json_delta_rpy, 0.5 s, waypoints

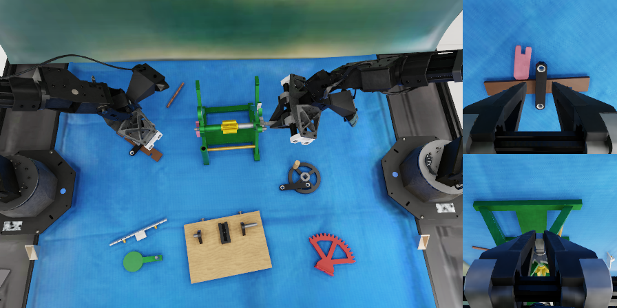R 130 -116 86, -2 48 -88, -100 -5 0, 8. L 135 212 53, 14 -9 -99, -65 -76 -2, 27. Camera -207 3 771, 36 -1 -93, -3 -100 0

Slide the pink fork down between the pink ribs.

{"right": {"position": {"x": -0.3, "y": 3.9, "z": 1.0}, "rotation": {"roll": 0.4, "pitch": -0.3, "yaw": 0.1}, "grip": 0.00}, "left": {"position": {"x": 0.7, "y": -3.5, "z": -20.6}, "rotation": {"roll": 0.0, "pitch": -0.2, "yaw": -1.1}, "grip": 0.39}}
